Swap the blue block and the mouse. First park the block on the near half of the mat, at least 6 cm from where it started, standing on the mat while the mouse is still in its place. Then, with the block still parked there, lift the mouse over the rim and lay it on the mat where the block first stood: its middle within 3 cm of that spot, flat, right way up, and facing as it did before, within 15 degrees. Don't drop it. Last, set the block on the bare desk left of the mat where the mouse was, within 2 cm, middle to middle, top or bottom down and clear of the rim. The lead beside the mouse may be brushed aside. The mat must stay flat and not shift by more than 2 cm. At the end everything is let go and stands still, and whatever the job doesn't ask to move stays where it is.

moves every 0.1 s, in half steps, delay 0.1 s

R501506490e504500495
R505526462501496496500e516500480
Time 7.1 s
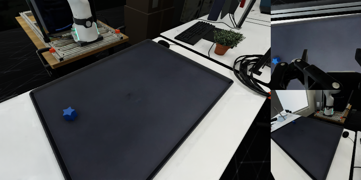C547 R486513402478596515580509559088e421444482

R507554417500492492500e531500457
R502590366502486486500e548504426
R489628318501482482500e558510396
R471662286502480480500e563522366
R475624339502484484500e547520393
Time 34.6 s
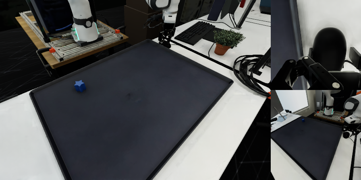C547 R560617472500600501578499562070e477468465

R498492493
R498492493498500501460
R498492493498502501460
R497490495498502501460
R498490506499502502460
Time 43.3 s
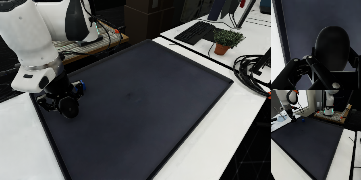C547 R442607325498600500580502561059e427472420

R496542478499494496490
R496538478499494496490
R497538481499496496490
R499538483497496495490
R500536484497496495490
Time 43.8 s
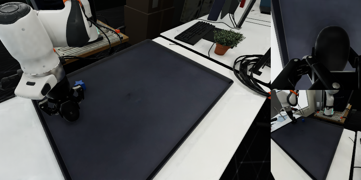C547 R441611325498600502579501561059e427475418

R500530484497496495490
R500524479495496495490
R500520479495496495490
R500520479495496495490
R500520479495496495490
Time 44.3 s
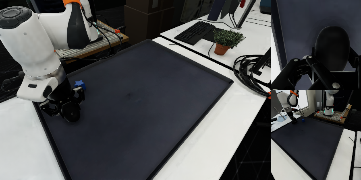C547 R441612325498600502579500561059e427476417

R499520481495496496490
R497516487
R498508491
hold
R502496499
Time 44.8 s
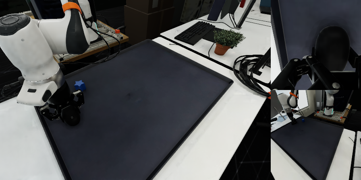C547 R441616322500600500578500562059e427478415

R502494501
R501496504
R501496504
R501498504
R501498504
R501498504
R501498504
R501498504
R501498504
R501498504
R501498504
R499498504
R498498506
R498498506
R499496504
R499496504
R499496502
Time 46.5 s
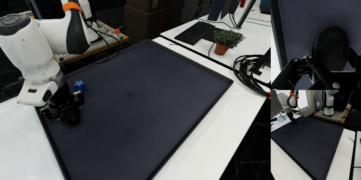C547 R441615322500600500578500563059e427478415

hold
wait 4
R498504499
R498506499
R501506498
R501506498
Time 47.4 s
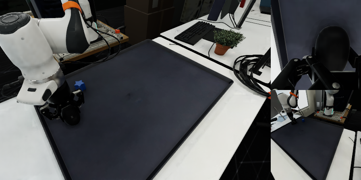C547 R441615323500600500578500563059e427477416

R501504496500500500528
R501504496500500500528
R501504496500500500528
R501504496500500500520
R501504496500500500511
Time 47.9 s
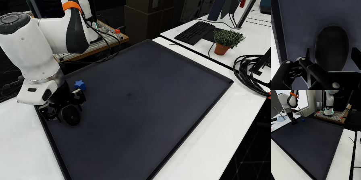C547 R441615323500600500578500563081e427477416

R501504496
R501504496
R501504496
R501504496
R501504496
R501504496
R501504496
R501504496
R501478498
R500452500
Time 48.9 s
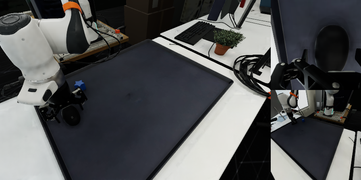C547 R441615323500600500578500563088e427477416

R500428515
R499410533
R498412566
R498422597
R497444599
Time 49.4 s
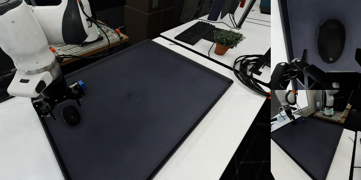C547 R441605323500600498578501563088e426472421

R498462612
R498472618
R499480620
R499482620
R500482612
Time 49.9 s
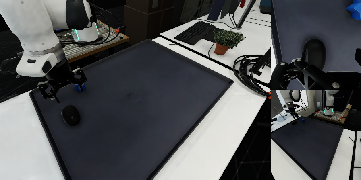C547 R441602337500600501578500563088e426464429

R500480602
R500480587
R501480571
R502480561
R502482552
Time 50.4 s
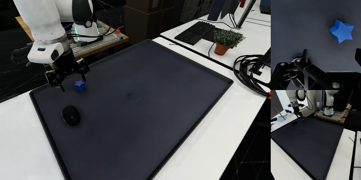C547 R441602351499600502578499563088e426458436

R503484547
R505484543
R503484540
R503484540
R504484538
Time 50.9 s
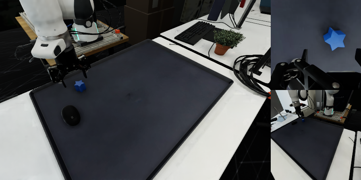C547 R441601356499600502578499563088e426456439

R503484534
R503484528
R504484522
R503486518
R503486518
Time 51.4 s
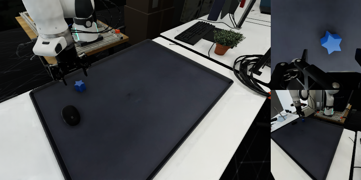C547 R441601358500600501578499563088e426455441

R504488516
R501490513
R498494506
hold
hold
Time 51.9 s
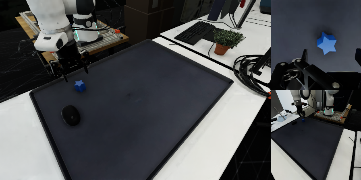C547 R441599361500600500578500563088e425453444

R499504498
R499504496
R501504496
R501504496
R501504496
R501504496
R501504496
R501504496
R501504496
R499504496
R499502496
R499502496
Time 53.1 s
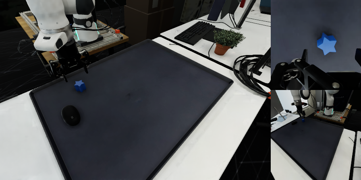C547 R441599361500600500578500562088e425453444

hold
hold
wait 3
R498520499500496500500
R498536499
R498546499
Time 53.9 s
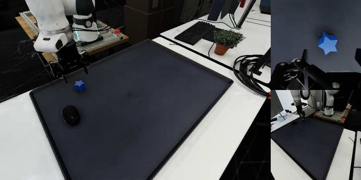C547 R441601360500600500578500562088e425454442

R496548499500494500500
R497538497500494500500
R495530496500494500500
R495522495
R497520497
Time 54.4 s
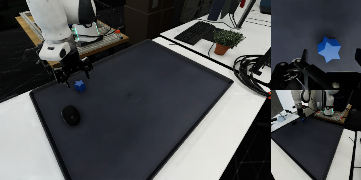C547 R441608360501600501578499563088e426457437

R497520497
R499520498
R497520497
R497514497
R496510499
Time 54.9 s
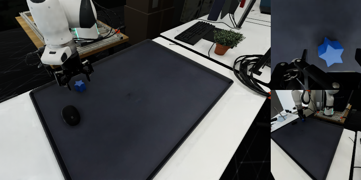C547 R441611360501600501578499563088e426459435

R496504499
R496500499
R496500499499494502460
R496500499499494502460
R496500499499496502460
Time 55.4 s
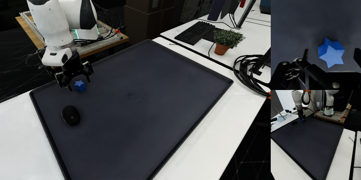C547 R441612360501600500577499564074e426459434

R496500501499498502460
R496500501499498502460
R496500501499498502460
R498500501499500502460
R498500499500500500460
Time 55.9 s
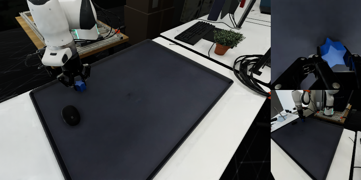C547 R441612360500600500576500565042e426459434

R500500500500500500460
R500500500500500500460
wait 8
R503478503
R505454505
R524438525500494500490
R543424545502488501490
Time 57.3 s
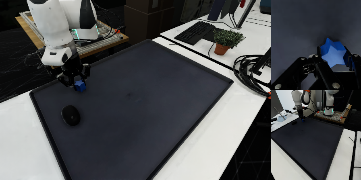C547 R441610359500600499576501565042e426458436

R563432572504484501490
R573444589504482501490
R574458598504480501490
R550470581504486501490
R547476578504488501490
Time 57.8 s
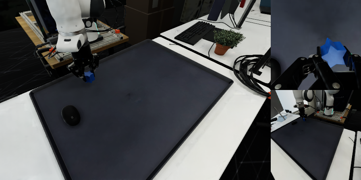C547 R453603367501600499568500573042e428454444

R547480576504486501490
R558482581502484501490
R548482565502488501490
R550482566499486502490
R554482567499486502490
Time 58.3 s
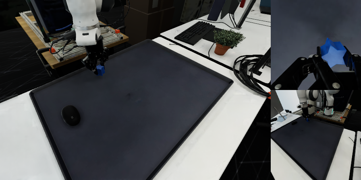C547 R463603379500600501559499581042e431451449

R562484576498482501490
R547484561498488501490
R547484563498486501490
R549484564498486501490
R559484571498482501490
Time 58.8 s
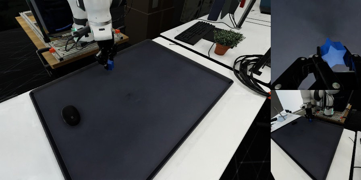C547 R473602388500600501550499587042e433450453

R546484559498488501490
R547484561498486501490
R549486562496484501490
R557486570496482499490
R542486558496486501490
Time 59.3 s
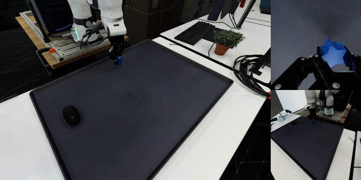C547 R485602399500600501537499593042e436449456

R544486558498486501490
R547486561498484501490
R556486568498482501490
R543486556498486501490
R544488558498486501490
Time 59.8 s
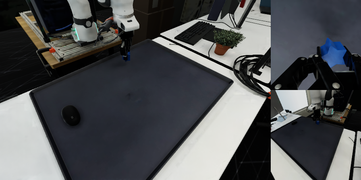C547 R496602410501600502524498597042e438449459

R546488559498484501490
R554488567498482501490
R543488554498486501490
R547490555498486501490
R551490554498484501490
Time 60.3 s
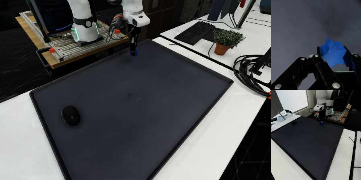C547 R505602420501600501512499599042e441449461

R562490561498482501490
R550492550498488501490
R554496553499486502490
R557498556501484502490
R568500563501482502490
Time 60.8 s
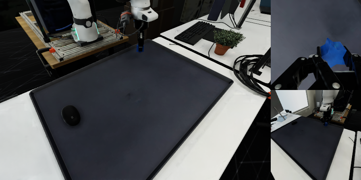C547 R514600428501600500500500600042e443449463

R554500551501488504490
R556500553501488504490
R557500556500486506490
R563498563502482507490
R550498551502488507490
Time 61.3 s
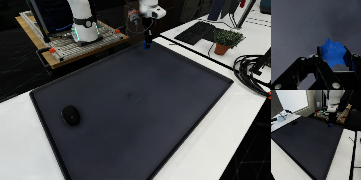C547 R526601439502600499486501599042e448451462

R553498554503488505490
R555500555500486506490
R563500563500484506490
R550500551500490506490
R553498554500490506490
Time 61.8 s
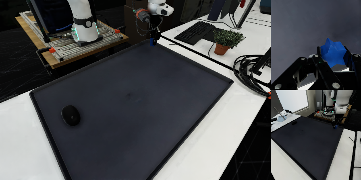C547 R536601449503600500474501597042e453453461

R555498555500488506490
R564498562500484506490
R550498550500490506490
R554500553500490506490
R557502556500490506490
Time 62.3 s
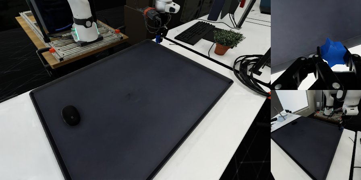C547 R546601459502600500464501593042e459456460

R564502562500488506490
R562516561500488506490
R554526553498490506490
R541530539498494506490
R525536522
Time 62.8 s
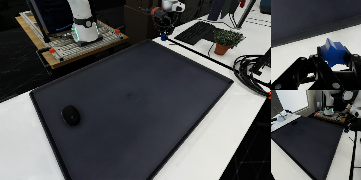C547 R556604469502600501454500589042e466461459

R514536508498500506490
R510532503
R508526502
R510520503
R509512505498502501490
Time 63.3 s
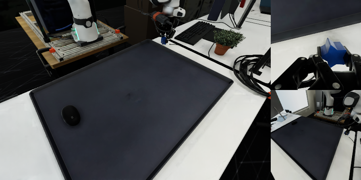C547 R557610470500600501452499588042e471465457

R509510505
R507510504
R508514502
R508512502
R509506505501506498490
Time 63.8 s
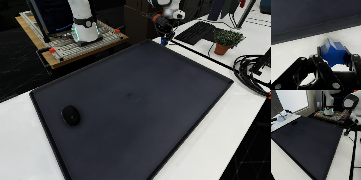C547 R557613470499600500451499587042e473467456

R509502505501506498490
R509500505501506498490
R507500506
R507500506
R505500505
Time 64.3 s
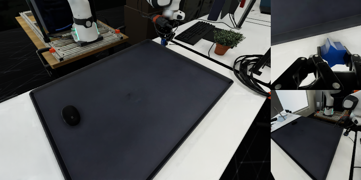C547 R557613470499600500452499588042e473467456

R505500505
R503500505
R503500505
R501500504
hold
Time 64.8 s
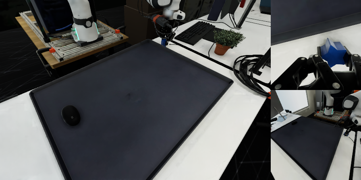C547 R558613470500600500454500589042e474468456

hold
hold
hold
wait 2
R498500499500500500540
R498500499500500500540
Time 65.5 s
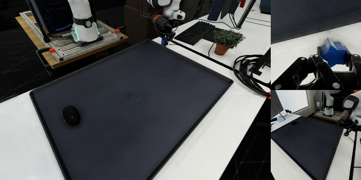C547 R558613470500600500454500589042e474468456

R498500499500500500540
R499498498500500500537
R501496496500500500527
R501496496498500499518
R501496496498500499508
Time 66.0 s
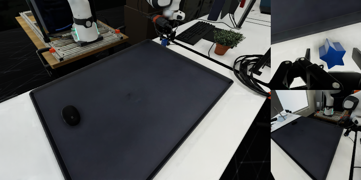C547 R558614471500600501454499589088e474468456

R501496496
R501496498
R499496498
R499496498
R499498498
R499498498
R499498498
R499468498
R499438498
R496400499
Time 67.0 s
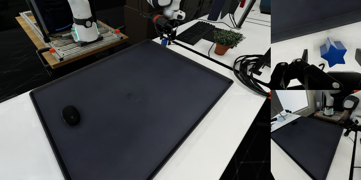C547 R560611470501600500454501589087e472466457

R487372501
R481378501
R475396501500496506500
R470438504502496507500
R469472506504496507500
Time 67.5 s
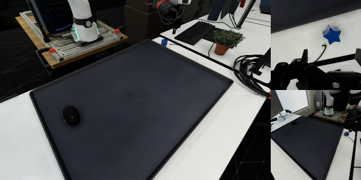C547 R562591469502600498456503590087e464459461

R471494506505496505500
R476502506505494505500
R479502507505494505500
R483498508505494504500
R486496506505496504500
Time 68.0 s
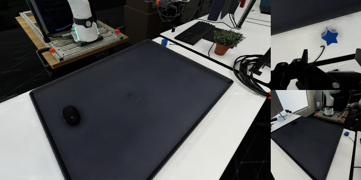C547 R560591470501600499455502589087e462457462

R489496503
R494496500
R496496499
hold
hold
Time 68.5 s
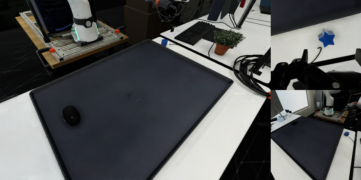C547 R558591470500600500453500588087e461457462

hold
hold
hold
hold
hold
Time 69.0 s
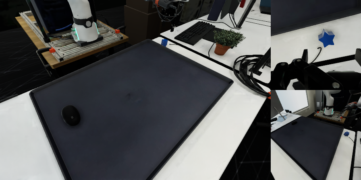C547 R558590470500600500453500588087e461456462

hold
hold
hold
hold
hold
